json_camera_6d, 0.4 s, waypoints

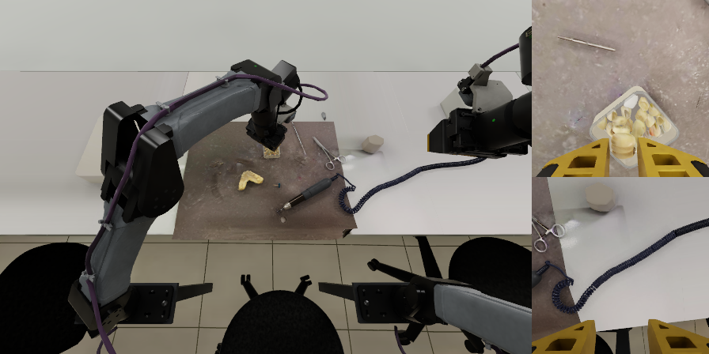R 341 -58 403, 3 14 99, 99 11 -5, 29. L 9 -97 612, 10 31 95, 80 54 -26, 13. Camera 555, 0 -42 -91
{"right": {"position": [0.341, -0.058, 0.403], "rotation": [0.116, -0.984, 0.137, 0.993, 0.110, -0.049], "gripper": 0.029}, "left": {"position": [0.009, -0.097, 0.612], "rotation": [0.589, -0.785, 0.193, 0.802, 0.537, -0.261], "gripper": 0.013}}

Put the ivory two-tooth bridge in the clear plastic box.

{"right": {"position": [0.341, -0.058, 0.402], "rotation": [0.116, -0.984, 0.137, 0.993, 0.110, -0.049], "gripper": 0.030}, "left": {"position": [0.014, -0.097, 0.614], "rotation": [0.570, -0.800, 0.190, 0.814, 0.517, -0.265], "gripper": 0.000}}
